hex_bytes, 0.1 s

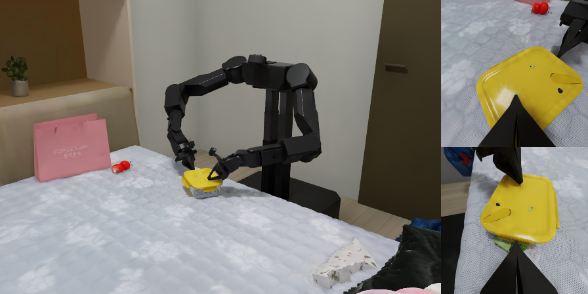R -130 766 1781, 45 61 -65, -82 -1 -58, 0. L -47 747 1647, -76 63 17, 23 2 97, 0. Camera 818, 0 34 94, 100 0 0

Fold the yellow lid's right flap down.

7FD808800800800800FFF800800800800800800FFF
